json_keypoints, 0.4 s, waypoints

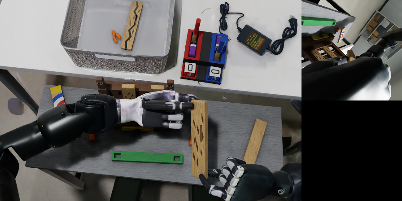R 267 -51 156, 16 89 -44, -54 45 71, 12, tips -29 91 165, -31 130 175, -32 98 117, -51 101 113, -69 103 108. L 394 -24 234, -24 -80 55, 50 -59 -63, 21, tips -12 99 168, -14 141 178, 0 104 118, 20 108 119, 38 109 119. Camera 150 50 875, 36 3 -93, 8 -100 0
{"right": {"points": [247.4, -157.6, 208.7, 275.7, -58.7, 144.8, 258.3, -44.1, 167.9], "thumb": [-28.8, 90.7, 165.4], "index": [-30.9, 129.8, 174.6], "middle": [-32.5, 97.8, 116.8], "ring": [-51.2, 100.5, 112.9], "little": [-68.8, 102.9, 107.6]}, "left": {"points": [423.4, 71.2, 167.4, 404.3, -36.5, 220.9, 383.7, -12.0, 246.9], "thumb": [-12.1, 99.3, 167.7], "index": [-13.9, 141.1, 177.7], "middle": [0.2, 104.3, 117.6], "ring": [19.8, 107.6, 119.2], "little": [37.6, 109.4, 119.4]}}

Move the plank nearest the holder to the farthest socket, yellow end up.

{"right": {"points": [247.5, -157.6, 208.7, 272.4, -55.9, 149.3, 261.6, -46.9, 163.6], "thumb": [-28.9, 90.6, 165.5]}, "left": {"points": [431.6, 94.1, 151.1, 413.8, -17.6, 198.3, 388.9, 10.8, 230.2]}}
